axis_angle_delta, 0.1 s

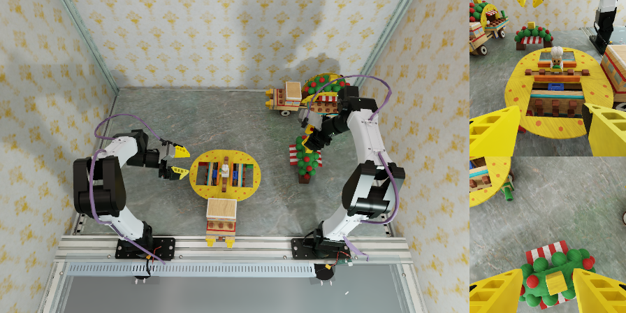R 342 -259 196, 20 50 -84, 94 -34 2, 48. L 259 166 155, 2 -96 -27, -100 -2 1, 60. Camera -165 3 954, 49 -1 -87, 0 -100 1

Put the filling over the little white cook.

right position: 0.2 -1.8 -0.6; rotation: 0.26 0.16 0.95 8.3; gripper: 4.8
left position: 0.0 0.0 0.0; rotation: -0.27 0.96 -0.03 0.1
